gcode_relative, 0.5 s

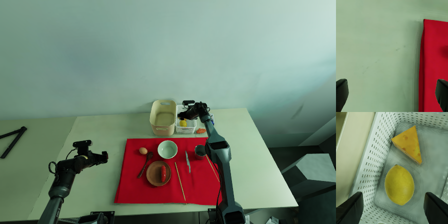R 574 -172 119, 38 29 -88, 19 -95 -24, 69. L 266 328 217, 56 6 -83, 11 -99 0, 100. Camera -76 -53 920, 67 0 -75, -3 -100 -3

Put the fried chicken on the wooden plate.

T1 G91 G1 X-9.5 Y-25.3 Z19.0 A3.7 B5.2 C-18.5 S70.1
